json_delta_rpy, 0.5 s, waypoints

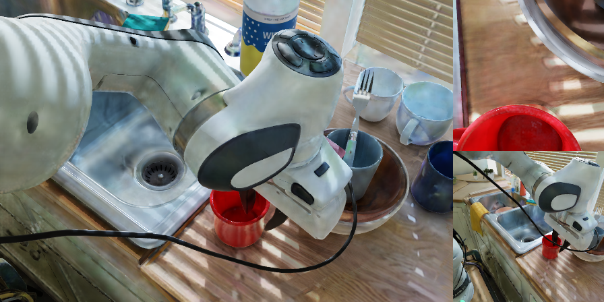R 404 -176 271, 1 13 -99, -7 -99 -13, 34. Camera 62 -380 900, 51 39 -77, 61 -79 0

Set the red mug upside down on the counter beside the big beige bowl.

{"arm": {"position": {"x": 0.1, "y": 9.3, "z": 42.7}, "rotation": {"roll": -4.5, "pitch": 2.7, "yaw": 5.6}}}
